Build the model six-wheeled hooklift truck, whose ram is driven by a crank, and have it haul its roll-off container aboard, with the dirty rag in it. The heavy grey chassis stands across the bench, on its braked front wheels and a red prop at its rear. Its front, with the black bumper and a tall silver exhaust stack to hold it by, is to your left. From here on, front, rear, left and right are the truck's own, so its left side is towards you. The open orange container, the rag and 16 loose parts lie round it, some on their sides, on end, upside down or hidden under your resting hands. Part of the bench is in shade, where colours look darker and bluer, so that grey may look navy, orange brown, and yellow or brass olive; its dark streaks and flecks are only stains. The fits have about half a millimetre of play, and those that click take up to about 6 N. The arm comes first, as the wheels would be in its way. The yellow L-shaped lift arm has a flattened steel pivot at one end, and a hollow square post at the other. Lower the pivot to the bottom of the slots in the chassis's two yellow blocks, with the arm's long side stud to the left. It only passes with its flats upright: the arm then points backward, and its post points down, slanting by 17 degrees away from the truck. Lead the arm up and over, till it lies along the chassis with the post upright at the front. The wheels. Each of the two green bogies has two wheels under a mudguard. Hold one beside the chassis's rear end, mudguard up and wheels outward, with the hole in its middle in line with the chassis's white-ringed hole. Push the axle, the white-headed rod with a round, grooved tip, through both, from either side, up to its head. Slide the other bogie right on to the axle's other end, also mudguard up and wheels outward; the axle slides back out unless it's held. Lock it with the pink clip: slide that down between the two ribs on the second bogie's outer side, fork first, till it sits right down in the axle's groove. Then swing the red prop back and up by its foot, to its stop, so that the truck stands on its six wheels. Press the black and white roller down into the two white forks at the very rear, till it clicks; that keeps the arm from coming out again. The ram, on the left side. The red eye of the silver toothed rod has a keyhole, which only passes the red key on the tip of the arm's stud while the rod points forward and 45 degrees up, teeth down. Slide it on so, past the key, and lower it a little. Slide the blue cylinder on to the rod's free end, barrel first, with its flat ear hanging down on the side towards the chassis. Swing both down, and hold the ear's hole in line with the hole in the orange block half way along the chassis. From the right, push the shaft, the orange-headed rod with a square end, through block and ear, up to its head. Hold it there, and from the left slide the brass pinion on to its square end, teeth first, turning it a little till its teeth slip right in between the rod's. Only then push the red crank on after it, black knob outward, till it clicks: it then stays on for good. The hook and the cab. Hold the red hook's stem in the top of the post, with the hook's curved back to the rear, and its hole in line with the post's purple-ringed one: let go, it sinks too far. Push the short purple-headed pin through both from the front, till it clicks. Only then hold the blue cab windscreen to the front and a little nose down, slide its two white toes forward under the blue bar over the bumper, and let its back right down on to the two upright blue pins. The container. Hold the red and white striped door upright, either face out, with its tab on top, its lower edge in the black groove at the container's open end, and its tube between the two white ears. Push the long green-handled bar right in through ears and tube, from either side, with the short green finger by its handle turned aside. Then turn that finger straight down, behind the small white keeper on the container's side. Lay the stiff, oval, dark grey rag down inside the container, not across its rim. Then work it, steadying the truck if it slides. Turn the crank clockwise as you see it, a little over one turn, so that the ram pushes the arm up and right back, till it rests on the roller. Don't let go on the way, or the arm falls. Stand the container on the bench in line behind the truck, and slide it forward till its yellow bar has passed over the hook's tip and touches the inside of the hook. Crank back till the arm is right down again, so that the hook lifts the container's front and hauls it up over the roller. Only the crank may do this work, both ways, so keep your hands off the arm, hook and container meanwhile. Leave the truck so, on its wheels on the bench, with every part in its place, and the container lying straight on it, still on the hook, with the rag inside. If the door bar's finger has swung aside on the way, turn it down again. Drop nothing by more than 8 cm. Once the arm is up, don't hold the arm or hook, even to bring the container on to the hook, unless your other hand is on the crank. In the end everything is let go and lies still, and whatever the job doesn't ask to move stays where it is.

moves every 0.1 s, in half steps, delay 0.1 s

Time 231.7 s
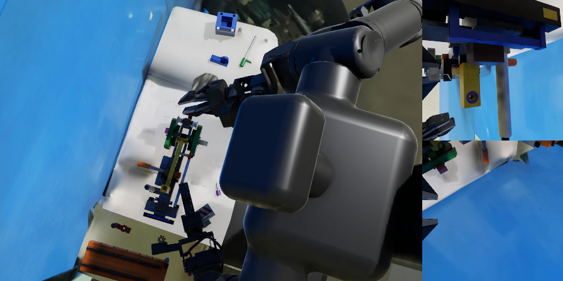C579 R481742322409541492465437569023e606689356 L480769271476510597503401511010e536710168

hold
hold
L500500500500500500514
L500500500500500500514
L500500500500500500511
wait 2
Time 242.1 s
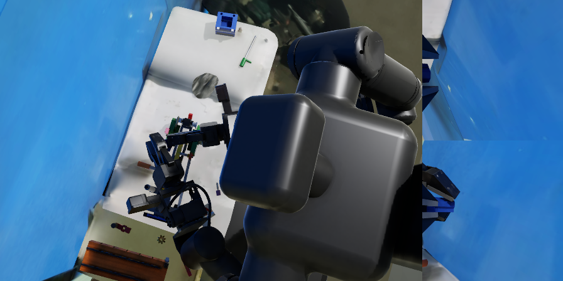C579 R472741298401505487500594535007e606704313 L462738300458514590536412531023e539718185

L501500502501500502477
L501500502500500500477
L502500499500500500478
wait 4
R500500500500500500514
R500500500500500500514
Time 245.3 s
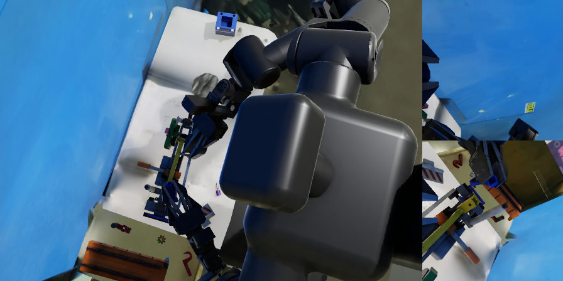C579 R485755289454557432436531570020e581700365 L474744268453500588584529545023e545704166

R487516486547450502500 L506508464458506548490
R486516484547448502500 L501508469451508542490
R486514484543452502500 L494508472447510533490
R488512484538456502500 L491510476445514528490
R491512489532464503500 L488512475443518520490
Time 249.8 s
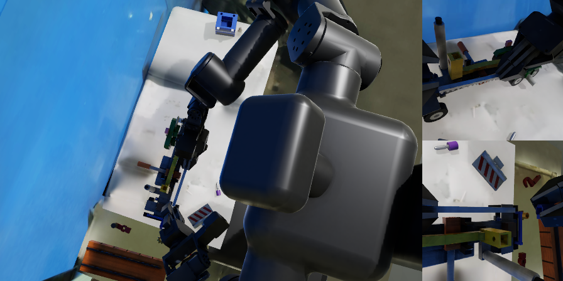C579 R482771284480574436404500529008e553699373 L473754254472571564559566453023e539694153

R503496501478502506493
R503496501480502505493
R503496501480500505493
R503498501487500501493
hold
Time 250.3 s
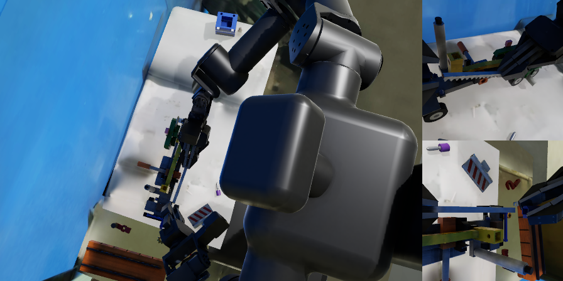C579 R483769285477561425404500529008e557698374 L473754254472571564559566453023e538694153

hold
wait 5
L503502503504504498490
L505506506506506495490
L503510507
L500506509
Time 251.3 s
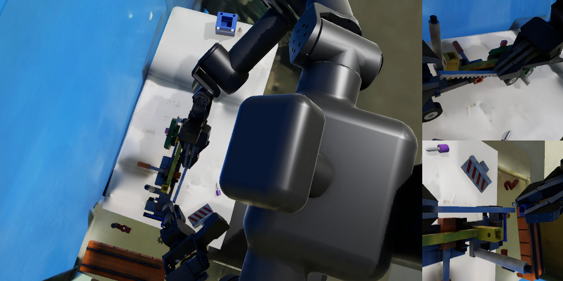C579 R483769285477561424404501530008e558698374 L473755255475570567559566453023e537695153

L503506512
L503506512
L503506507
hold
hold
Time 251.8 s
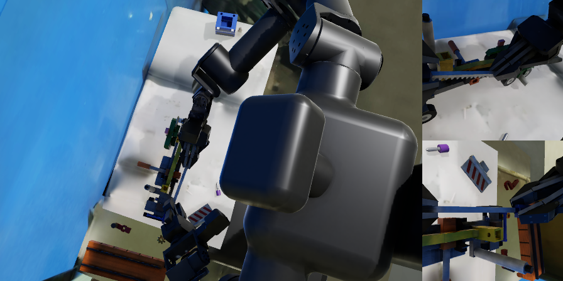C579 R483769285477561424404501530008e558698374 L474756258476570567559566453023e537696154

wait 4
L499500498
L498500496499498503490
L501502502
L504502509
L505502511
L502502510
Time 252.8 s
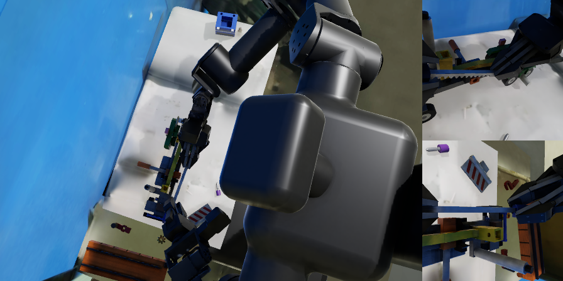C579 R483769285477561424404501530008e558698374 L474756259474570567559566454023e538697155

L505504511
L503504507
L504504509
L503504512
L502502510
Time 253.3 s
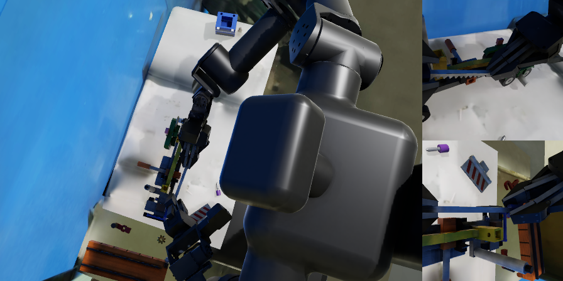C579 R483769285477561424404501530008e558698374 L475758261474570567559566453023e538699157

L502502510
L503504512
L504504509
L504502509
L503504512
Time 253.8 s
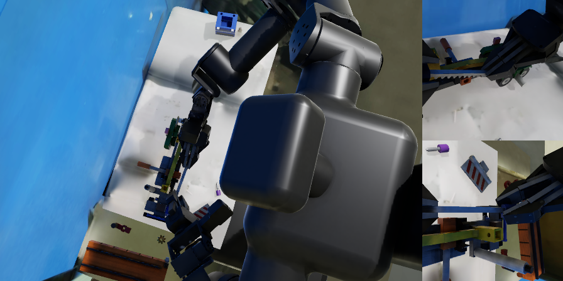C579 R483769285477561424404501530008e558698374 L476759263474570566559566453023e539701159

L502504510
L504502509
L504504509
L504504509
L502504510
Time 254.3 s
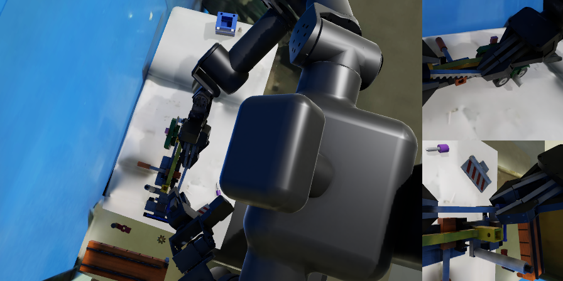C579 R483769285477561424404501530008e558698374 L477760266474570567559566454023e539702161

L503504512
L502502508
L503502507
L505504511
L504504509
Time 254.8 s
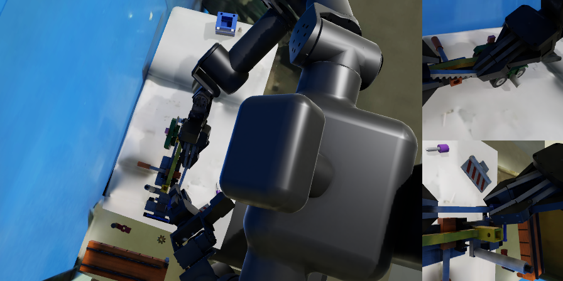C579 R483769285477561424404501530008e558698374 L477761268474570566559566453023e540704162

L502504510
L503504512
L503502507
L502500504
hold
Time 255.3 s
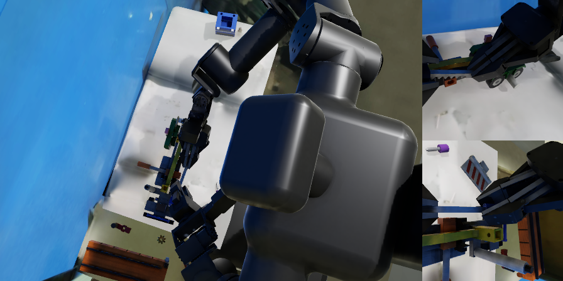C579 R483769285477561424404501530008e558698374 L478761270474570566559566453023e540705164

hold
hold
R500500500500500500514
R500500500500500500514
R500500500500500500511
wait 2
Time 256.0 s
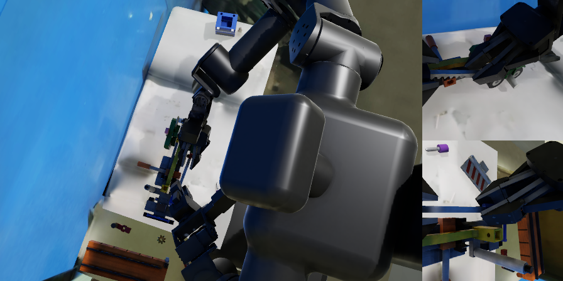C579 R483769284477561424404501530020e558698374 L478761270474570567559566453023e540705164

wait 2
R502494504
R503490505
R502474514
R503462521
R505456524499504503500
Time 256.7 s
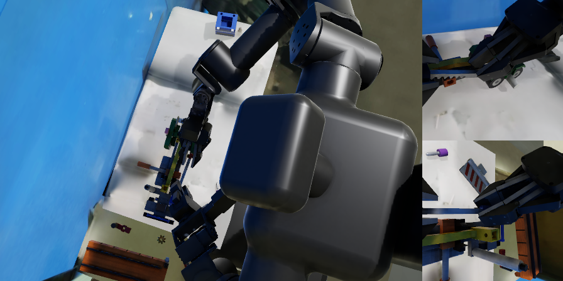C579 R484765287477561424404501530020e560694377 L478761270474570567559566453023e540705164

R505456526497506503500
R513448538495506504500
R516440550496508506500
R516448550496508506500
R515458542495506504500
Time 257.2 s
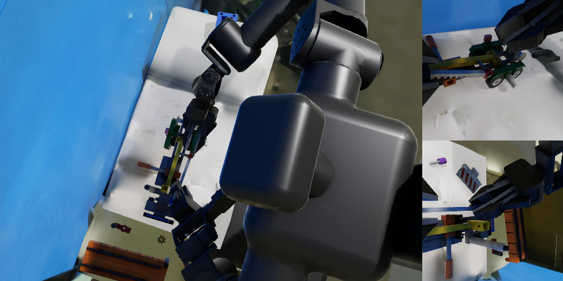C579 R487751296470556423407499535020e566683383 L478761270474570567559566453023e540705164

R512472530
R507480521501504502500
R502490510
R502498504
hold
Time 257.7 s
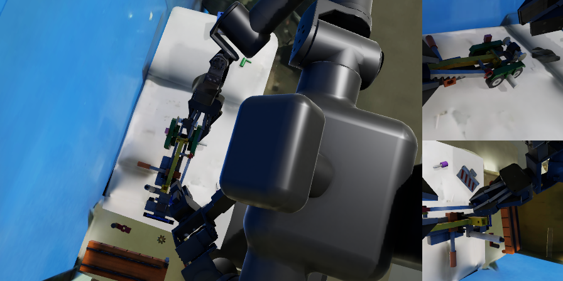C579 R489747301467555423407498538020e570675386 L478761270474570567559566453023e540706165

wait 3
L502504510
L507508519
L509512524
L509512524
L509512524
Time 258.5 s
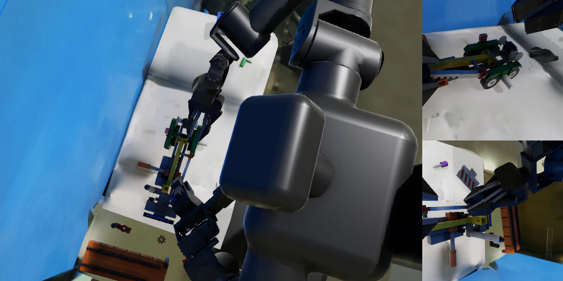C579 R489747301467555423408498538020e570675386 L479763275474570567559566453023e541708168

L509512524
L509512524
L509512524499500498490
L509512524
L507510525
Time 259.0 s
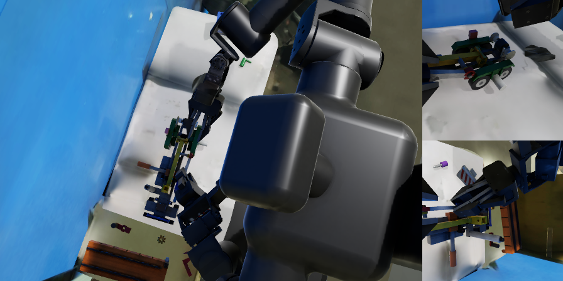C579 R489747301467555423408498538020e570675386 L481766280474570566559566453023e542711173

L508512523504500498490
L508512523509500496490
L508512523511500495490
L507510521510500498490
L507508515508500498490
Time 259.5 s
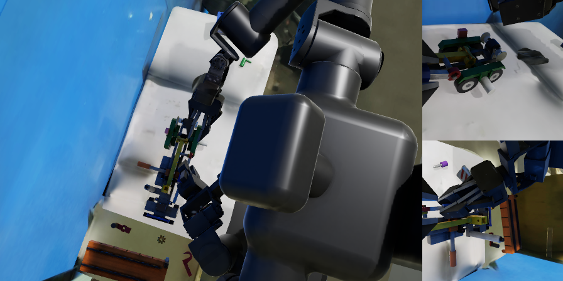C579 R489747301467555423408498538020e570675386 L483768286476566571561567458023e542713176

L505506511505500497490
L503506512505500497490
L504506514508500498490
L506506513506500499490
L503504507512500497490
